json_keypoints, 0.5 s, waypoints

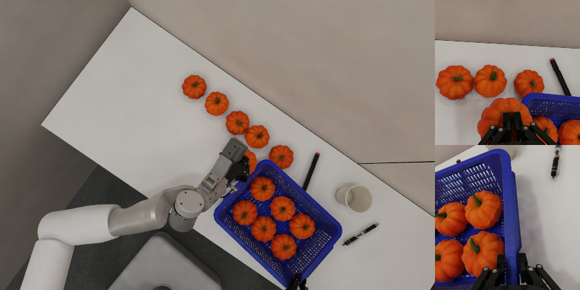R 463 -223 92, 78 19 -59, -6 -92 -38, 17. L 634 144 187, 70 -15 -69, 3 -97 24, 5. Camera 566 191 1012, 6 5 -100, 63 -78 0
{"right": {"points": [369.1, -245.7, 163.4, 464.1, -205.8, 99.2, 461.9, -239.9, 85.3]}, "left": {"points": [549.3, 161.6, 270.2, 634.3, 131.9, 189.8, 633.4, 155.9, 183.9]}}

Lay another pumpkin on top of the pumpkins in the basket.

{"right": {"points": [369.0, -245.8, 163.2, 463.5, -213.6, 95.8, 462.3, -232.1, 88.3]}, "left": {"points": [511.0, 1.7, 257.6, 584.2, -51.0, 177.7, 588.5, -32.4, 171.9]}}
